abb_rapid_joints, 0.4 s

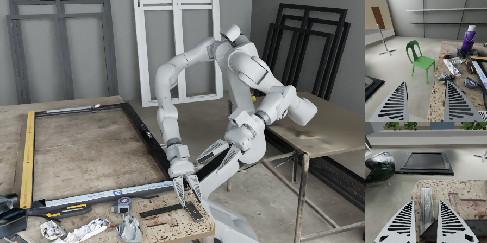R joints 3 15 -115 -69 74 -13 9, 133 450 44, -13 78 -61, 99 17 0, 57. L joints 122 -5 -88 -158 -59 60 -17, 100 584 258, 81 36 -47, 41 -91 0, 94. Base. Camera 397 1691 832, -17 -92 -34, -98 18 0
T_ROB_R: MoveAbsJ [2.7,14.7,-114.8,-69.4,74.5,-13.0,9.1], vmax, fine, tool0;
T_ROB_R: g_MoveTo 57.5;
T_ROB_L: MoveAbsJ [121.7,-5.4,-88.5,-157.6,-59.0,60.1,-16.9], vmax, fine, tool0;
T_ROB_L: g_MoveTo 93.6;
Set_base [0.0,0.0,0.0];

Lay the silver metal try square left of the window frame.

T_ROB_R: MoveAbsJ [11.7,10.8,-108.0,-82.4,81.7,-20.4,4.1], vmax, fine, tool0;
T_ROB_R: g_MoveTo 71.0;
T_ROB_L: g_MoveTo 95.0;
